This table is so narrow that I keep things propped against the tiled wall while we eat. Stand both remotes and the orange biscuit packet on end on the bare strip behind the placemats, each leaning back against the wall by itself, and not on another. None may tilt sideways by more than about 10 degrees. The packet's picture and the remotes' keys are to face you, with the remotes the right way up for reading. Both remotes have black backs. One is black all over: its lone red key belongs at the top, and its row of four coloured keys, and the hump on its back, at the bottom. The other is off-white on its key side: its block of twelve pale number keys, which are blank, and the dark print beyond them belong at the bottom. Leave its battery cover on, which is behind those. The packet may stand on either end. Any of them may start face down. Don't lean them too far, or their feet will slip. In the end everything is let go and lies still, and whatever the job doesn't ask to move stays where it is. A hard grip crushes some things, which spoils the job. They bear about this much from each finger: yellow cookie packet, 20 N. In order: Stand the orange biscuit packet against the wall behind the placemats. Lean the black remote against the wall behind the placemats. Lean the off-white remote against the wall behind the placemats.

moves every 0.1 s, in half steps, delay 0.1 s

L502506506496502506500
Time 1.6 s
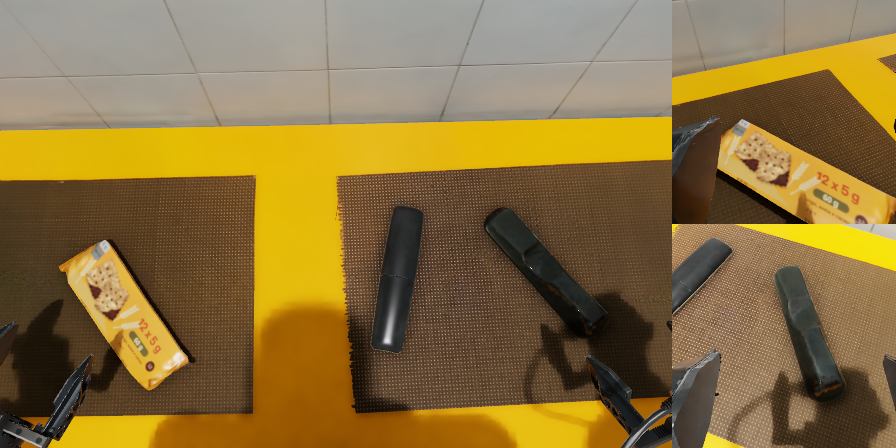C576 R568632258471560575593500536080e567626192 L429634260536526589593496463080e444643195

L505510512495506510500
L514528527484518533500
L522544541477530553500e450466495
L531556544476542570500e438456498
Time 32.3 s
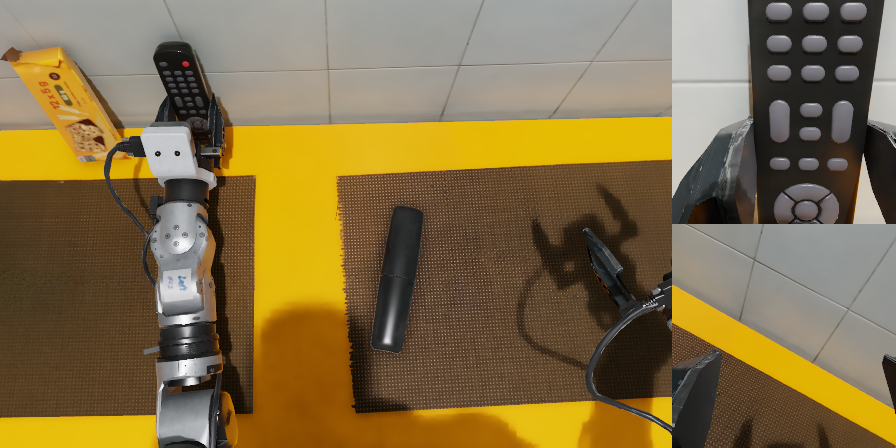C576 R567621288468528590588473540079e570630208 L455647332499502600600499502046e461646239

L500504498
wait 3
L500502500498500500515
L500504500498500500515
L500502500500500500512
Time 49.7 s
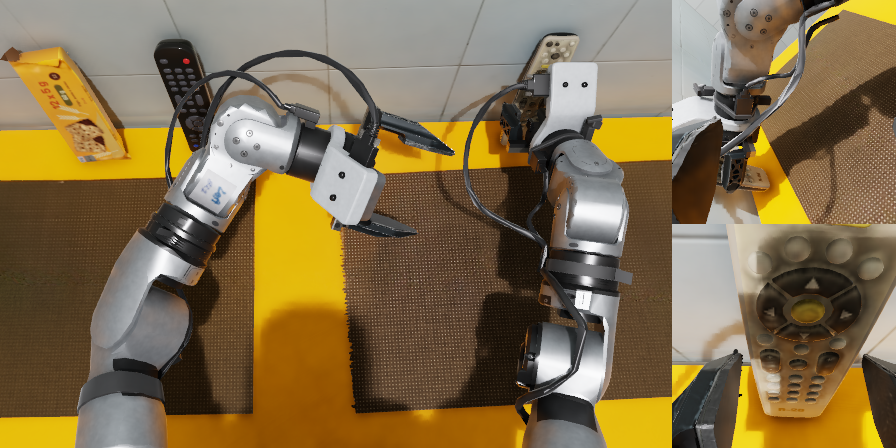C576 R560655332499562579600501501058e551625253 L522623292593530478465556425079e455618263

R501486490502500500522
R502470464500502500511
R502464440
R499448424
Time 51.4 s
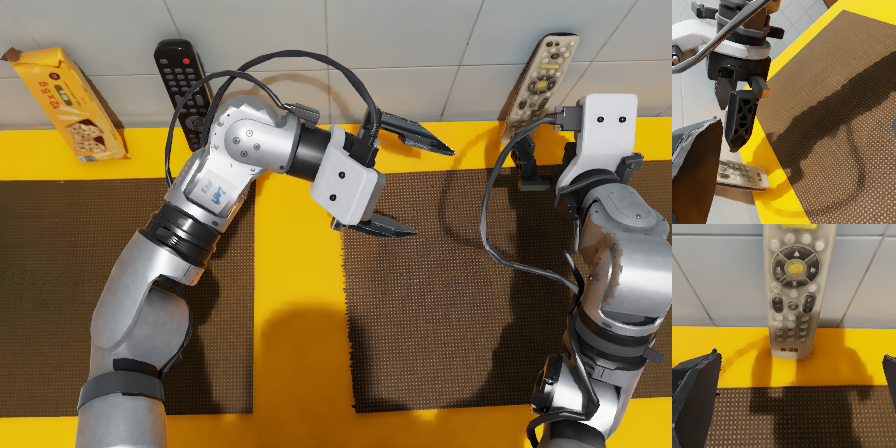C576 R560641316499560580600501500079e556630245 L522623292593530478465556425079e455618263

hold
hold
hold
hold
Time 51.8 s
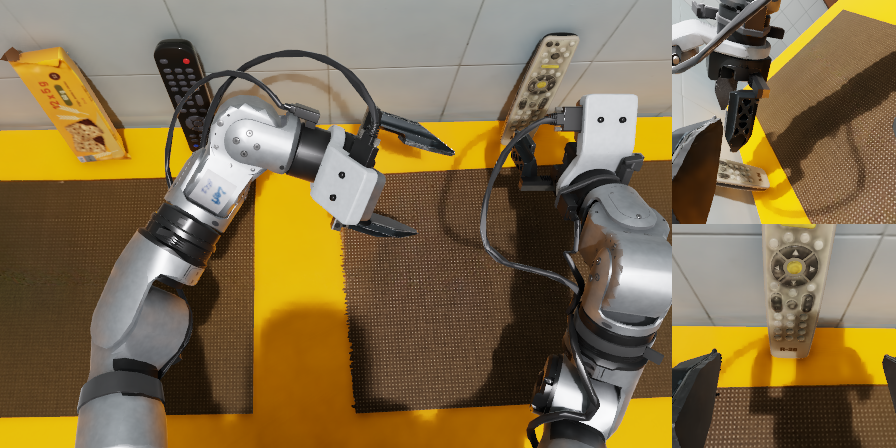C576 R560641316499560580600501500079e556630245 L522623292593530478465556425079e455618263

hold
hold
hold
hold
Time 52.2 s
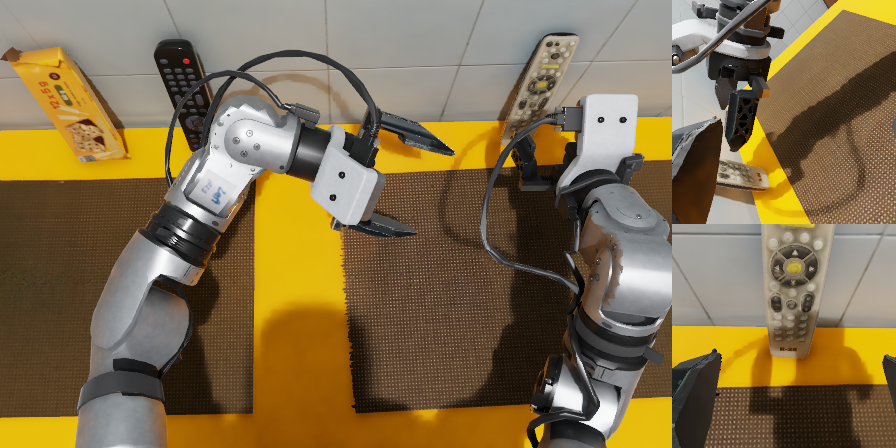C576 R560641316499561580600501500079e556630245 L522623292593530478465556425079e455618263

hold
hold
hold
hold
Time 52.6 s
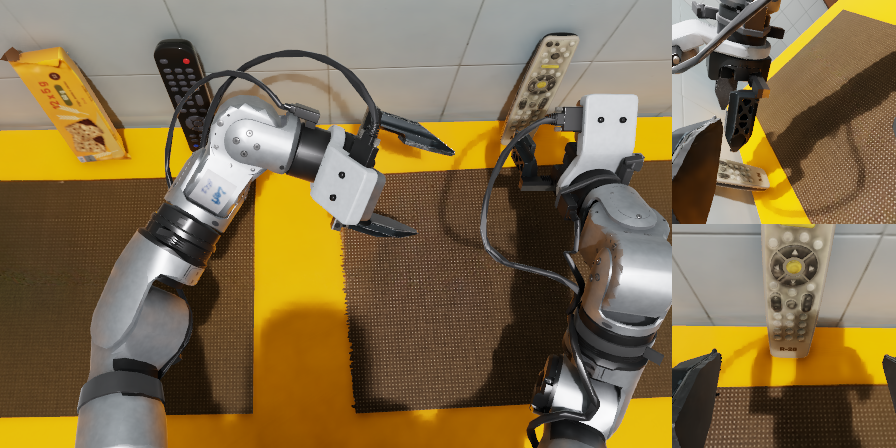C576 R560641316499561580600501500079e556630245 L522623292593530478465556425079e455618263

done
